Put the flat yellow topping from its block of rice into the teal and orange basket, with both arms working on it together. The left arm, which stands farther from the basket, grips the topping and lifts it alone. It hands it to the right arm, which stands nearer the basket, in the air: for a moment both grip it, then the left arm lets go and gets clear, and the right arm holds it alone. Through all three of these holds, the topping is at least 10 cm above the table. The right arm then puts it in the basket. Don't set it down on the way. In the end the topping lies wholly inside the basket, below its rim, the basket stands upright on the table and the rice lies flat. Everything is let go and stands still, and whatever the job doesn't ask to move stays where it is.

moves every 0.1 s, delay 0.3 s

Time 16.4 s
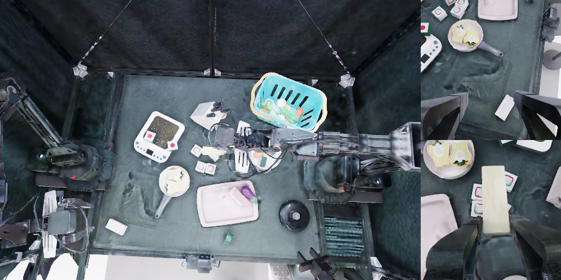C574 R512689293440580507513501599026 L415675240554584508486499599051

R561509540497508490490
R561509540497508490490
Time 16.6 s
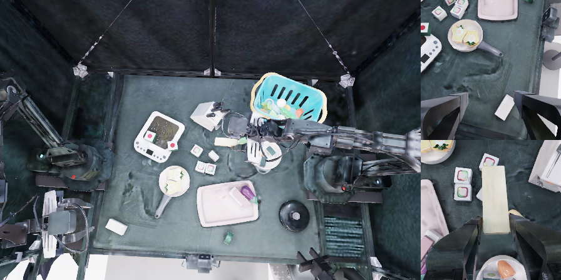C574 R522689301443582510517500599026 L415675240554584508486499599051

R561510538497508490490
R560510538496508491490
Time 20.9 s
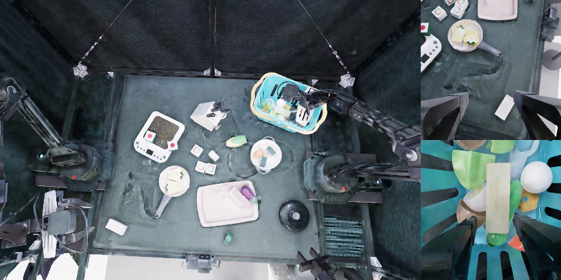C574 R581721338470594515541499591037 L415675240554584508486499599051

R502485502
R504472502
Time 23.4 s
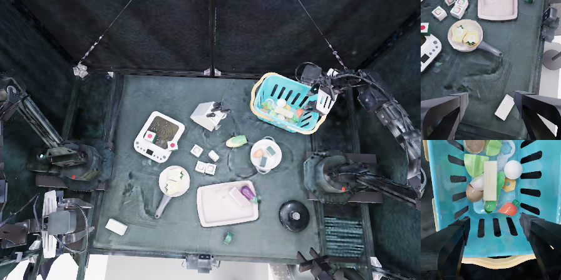C574 R586691337470594516542498591052 L415675240554584508486499599051

hold
hold
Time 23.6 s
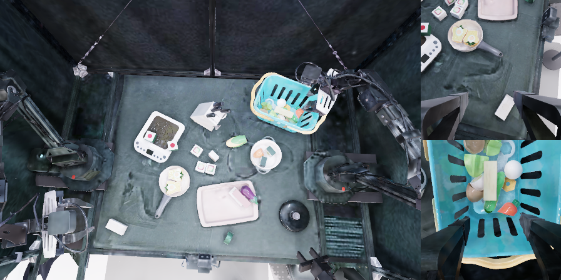C574 R586691337470594516542498591052 L415675240554584508486499599051

hold
hold
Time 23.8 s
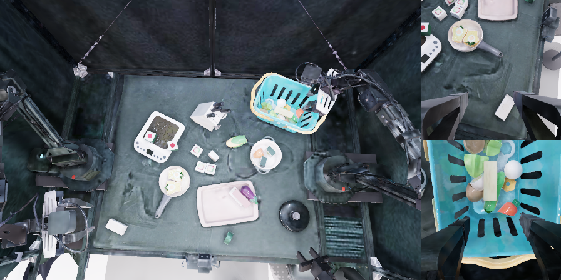C574 R586691337470594516542498591052 L415675240554584508486499599051

hold
hold
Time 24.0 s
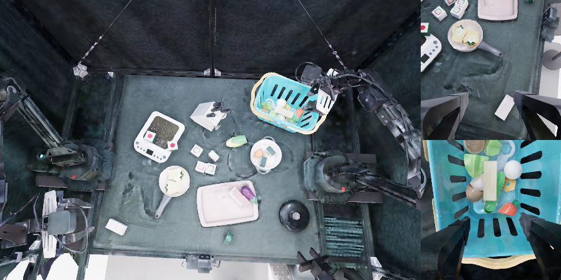C574 R586691337470594516542498591052 L415675240554584508486499599051

done
